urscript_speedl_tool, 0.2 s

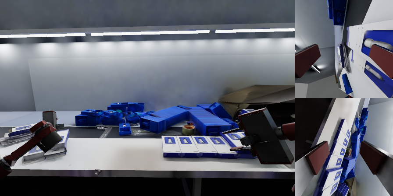R 310 256 491, -50 50 70, -29 -87 41, 56. L -527 303 753, -38 36 85, 14 93 -33, 92. Base. Camera 432, 0 18 98, 100 1 0

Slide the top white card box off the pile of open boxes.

speedl(in_tool([0.000, 0.000, 0.000, 0.00, 0.00, 0.00]), a=5) # right
rq_move(220) # right
speedl(in_tool([0.002, 0.009, 0.007, 0.00, 0.00, 0.00]), a=5) # left
rq_move(1) # left
set_base([0.000, 0.000, 0.00])
